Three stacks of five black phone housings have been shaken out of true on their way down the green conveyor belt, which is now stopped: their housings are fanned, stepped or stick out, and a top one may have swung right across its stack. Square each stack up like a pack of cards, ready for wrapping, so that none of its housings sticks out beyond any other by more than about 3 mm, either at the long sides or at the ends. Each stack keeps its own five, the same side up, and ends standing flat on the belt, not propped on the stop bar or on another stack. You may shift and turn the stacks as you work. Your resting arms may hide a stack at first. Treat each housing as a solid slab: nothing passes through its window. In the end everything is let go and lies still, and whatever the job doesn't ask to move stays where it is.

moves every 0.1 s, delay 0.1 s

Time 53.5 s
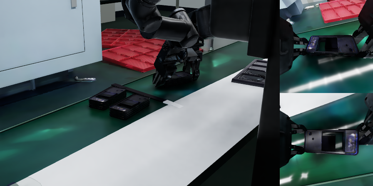C520 R557624630501600502445499584043e628539608 L516623605470584545547554430012e505536522

R495499496 L504500501
R495499496 L504500501
R495499496 L504500501
R495499496 L504500501
R495499496 L504500501
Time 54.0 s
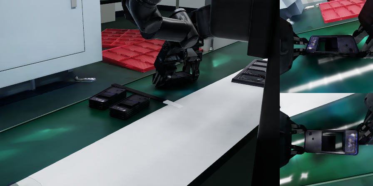C520 R557624630501600502445499584043e628539608 L516623605470584545547554430012e504537522

R495499496 L504500501
R498499498 L499501500
R501500500 L494501499
R503503503499499501530 L487497496
R506506506499500500530 L480494492
R504509506500500499540 L478483488500498500518
R499510502500500499527 L480474485499496500518
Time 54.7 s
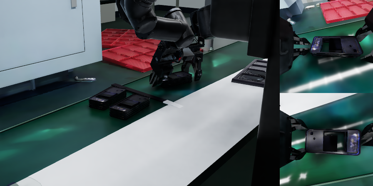C520 R558626631501600501444500583077e628539608 L511621601471585544548553430017e499536518

R497507499500500500517 L487478492500497500512
R484502492 L488482488501497500521
R473500484 L487481478500496500519
R474499484 L488485481500497500513
R486498493500500501494 L491486480500497500522
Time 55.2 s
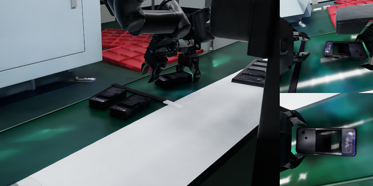C520 R551627626500600500444500583094e623541607 L506611593469585543552553433047e491534512

R497498500500500500494 L489485473499496500519
R499498501500500500495 L492490479500497500512
R499496501500500500489 L493493476500497500521e495507474
R499495501500500500490 L492494469499496499519
R499497502501500500493 L496500470498496499513
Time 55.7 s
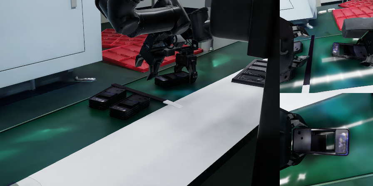C520 R550626626500600500444500583081e622541606 L500605582466585541555553436080e489536501

R499498502501500500486 L499501466498495499522e516520462
R499498501500500500487 L497501460498495499519
R499498501500500500491 L498503470498497499513
R500500501500500500516 L497502472499497499508
R499503500500500500516 L495498468500495499505
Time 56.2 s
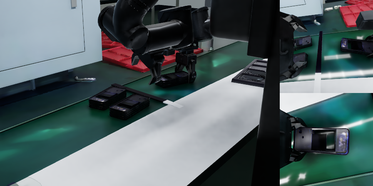C520 R550626626500600500444500583076e621541606 L499604568464585539559552439103e493542485

R499503500501500500512 L497501471498496499500
R487502492500500500508 L499502477498497499500
R474502484500500500505 L497500478500497500500
R465501479 L497502473499497499500e509502470
R474500485 L498501479e511502475
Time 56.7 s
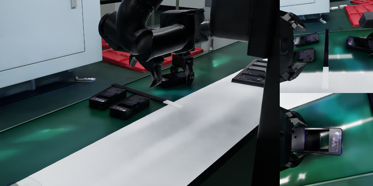C520 R543628621501600501445500583092e615543604 L498603556463586536563551441106e496543473

R474499485 L498503478499497499500
R471499484 L498502476500496500500
R465499479 L498502473499496500500
R474498486 L498501481e513500477
R475498486 L497501476500497500500e517498469
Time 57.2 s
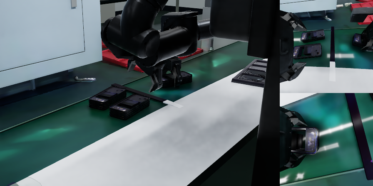C520 R530628613500600500444500583092e603545600 L497603546462586534565551444106e500543462

R473498484 L497505464499495499500
R477498486 L499504470498497499500
R489497495 L498502473499497499500
R498497501 L497502467500496500500e520490465
R499497501 L498503472499497500500e523493469
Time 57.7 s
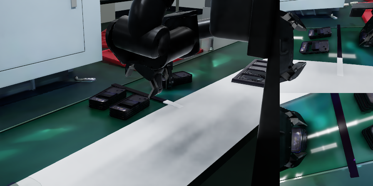C520 R523627608500600500444500583092e596546597 L496605532461586532569550448106e505539449

R499497501500500500486 L500506469498496499500
R499496502501500500486 L498504466499495499500
R499496502501500500490e498496507 L499503472498497499500
R499497501500500500485e498496508 L499502479499497499500e517492482
R499496503501500500487 L498501481500496500500e521493482
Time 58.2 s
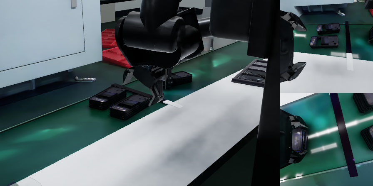C520 R523626608500600500445500583076e596545598 L496607519461588528573548451106e512534437

R499500502501500500513 L500502484499496500500
R499504500500500500516 L501501494
R512504508500500500517
R525502516500500500508 Le511501497
R534503522 Le514501496
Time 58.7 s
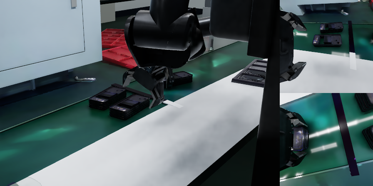C520 R527627611500600501444499583092e599545600 L496607516460587527574549453106e516533433

R525502515 L501502497
R524502514
R527501516
R534501522
R525500516 Le513501497
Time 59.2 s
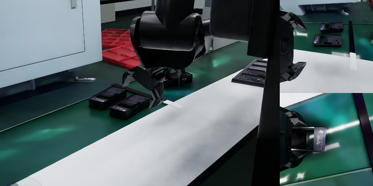C520 R541627620500600501444499583092e612543605 L496607515460588526574548453106e519533433

R525500515 Le514501497
R527500516 L501501498
R522501514
R510499505500500499496
R501498499
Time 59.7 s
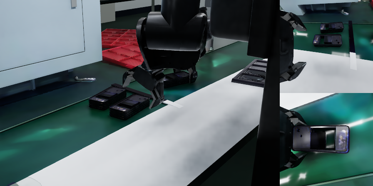C520 R550627627500600501445499583092e621540608 L496607515460588526574548453106e522533432

R500497500500500500487
R500496500500500500489 Le509500498
R500496500500500500480 Le509500498
R500497501500500500486
R500499501500500500513
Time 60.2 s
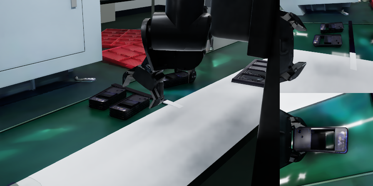C520 R550626626500600500444500583073e622540609 L496607515460588526574548453106e524533431

R500501501501500500516
R500486501501500500524
R500471500500500500515
R499466501500500500509
R501469500507500504509
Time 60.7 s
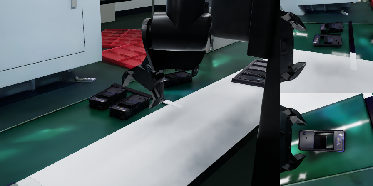C520 R551617626501600500445500583100e625538610 L496607515460588526574548453106e524533431

R503471497513500508507
R511480485513499508505
R517486479512499508500
R519493476511499507500 Le506500499
R518498478509500506500 Le506500499
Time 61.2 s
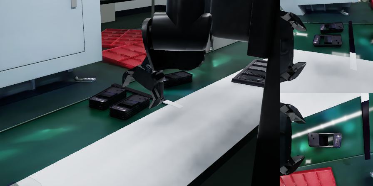C520 R554606622485596525447471580106e635537608 L496607516460588526574548453106e525533431

R515500480507500504500
R510501488503500502500
R508502490503499502500e513504482
R507500493504500503500e514505479
R509503488502501502500
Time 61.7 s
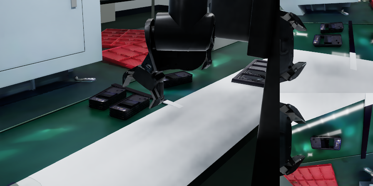C520 R559606617478592534449460576106e643537600 L496607515460588526574548453106e526533431

R507501491503500502500
R505500493503500502500
R506501492503500502500e509503481
R505501493503500502500e510504478
R506503493
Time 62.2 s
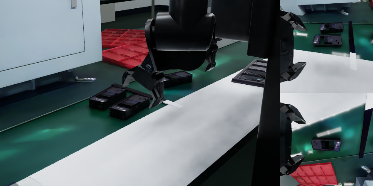C520 R561605614474588539450453573106e647538594 L496607515460588526574548453106e526533431

R504502497
hold
hold
hold
hold
